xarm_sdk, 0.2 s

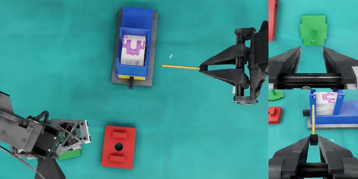R 18 -156 135, 8 88 -47, 100 -9 0, 13. L -133 167 85, 0 -1 -100, -20 98 0, 37. Camera -160 -6 800, 19 1 -98, 0 -100 -1
right.set_servo_cartesian([18.2, -156.2, 135.4, -179.6, -62.3, 84.2])
right.set_gripper_position(160)
left.set_servo_cartesian([-133.0, 166.8, 85.4, -179.7, -0.1, -168.3])
left.set_gripper_position(450)

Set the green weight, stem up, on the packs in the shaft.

right.set_gripper_position(0)
left.set_servo_cartesian([-134.2, 168.5, 81.0, -180.3, 0.1, -168.2])
left.set_gripper_position(440)
